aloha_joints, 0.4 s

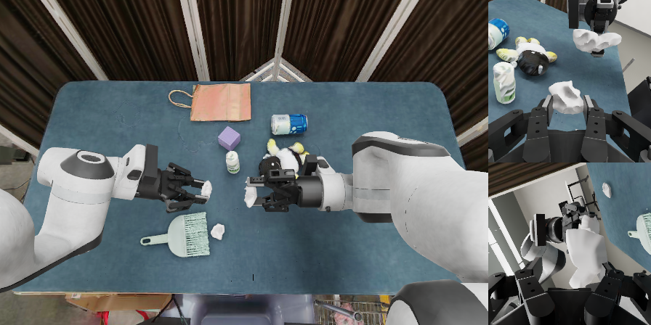R joints 13 18 -18 -141 85 82 -94, 410 -30 211, -5 100 1, -34 -1 -94, 66. L joints 3 4 2 -146 -71 115 80, 420 98 162, 2 -86 -52, -93 -21 31, 36. Camera 225 -20 849, 38 2 -93, 4 -100 0
[0.044, 0.076, 0.028, -2.546, -1.243, 2.010, 1.404, 0.42, 0.218, 0.310, -0.315, -2.461, 1.489, 1.431, -1.632, 0.78]

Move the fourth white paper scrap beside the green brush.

[-0.076, 0.034, -0.061, -2.570, -0.672, 2.559, 0.821, 0.00, 0.221, 0.305, -0.316, -2.464, 1.488, 1.438, -1.626, 0.78]
